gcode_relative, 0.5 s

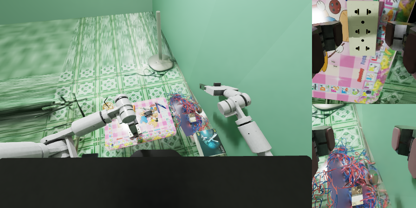R 715 -426 203, 74 0 -68, -2 -100 -2, 101. L 389 165 54, -1 0 -100, -92 -38 1, 83. Base. Camera 64 -1 1019, 51 0 -86, -1 -100 0

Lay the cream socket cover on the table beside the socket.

T2 G91 G1 X4.4 Y-2.9 Z-28.1 A0.2 B-0.1 C-1.5 S81.0
